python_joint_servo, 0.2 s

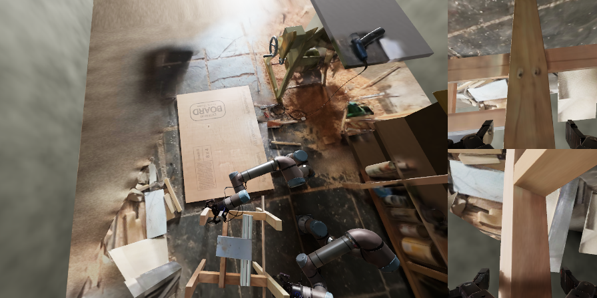R joints 105 -49 51 -164 -86 -5, 880 96 496, 90 33 -29, -36 93 -7, 87. L joints 117 -99 118 -169 -122 25, 492 550 432, 89 -15 -42, 21 97 10, 87. Camera 745 5 1651, -3 -30 -95, -99 10 0
right.servo_j([1.838, -0.848, 0.885, -2.867, -1.494, -0.087])
right.gripper.move(0.087)
left.servo_j([2.045, -1.725, 2.067, -2.951, -2.135, 0.435])
left.gripper.move(0.087)

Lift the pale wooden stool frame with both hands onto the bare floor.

right.servo_j([1.836, -0.904, 0.975, -2.906, -1.492, -0.087])
left.servo_j([2.074, -1.757, 2.088, -2.926, -2.161, 0.454])
